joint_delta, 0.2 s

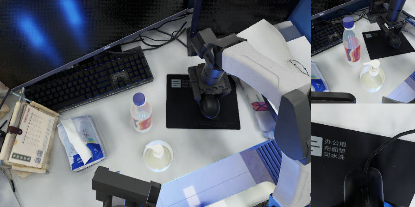R joints 4 121 93 -58 3 15, 377 -274 42, 9 -5 -100, -20 -98 3, 61. L joints -61 67 53 -21 -20 -13, 207 32 190, 68 -50 -54, -60 -80 -1, 74. Camera 149 2 754, 36 -14 -92, -36 -93 0

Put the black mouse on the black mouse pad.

R511522527504521549476
